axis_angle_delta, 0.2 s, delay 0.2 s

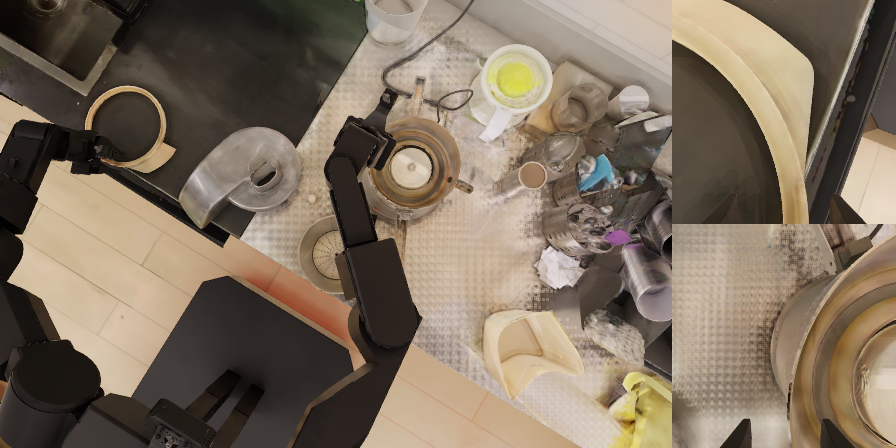R 650 4 251, 34 -3 -94, 2 -100 4, 30. L 344 511 29, 21 -54 -81, -93 -37 0, 40. Camera 386 -72 1392, 7 4 -100, 52 -86 0

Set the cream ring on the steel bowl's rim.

right position: -2.9 -1.6 4.3; rotation: 0.22 -0.86 0.47 3.7; gripper: 3.8
left position: -0.3 -0.1 -0.4; rotation: -0.58 0.41 0.70 0.8
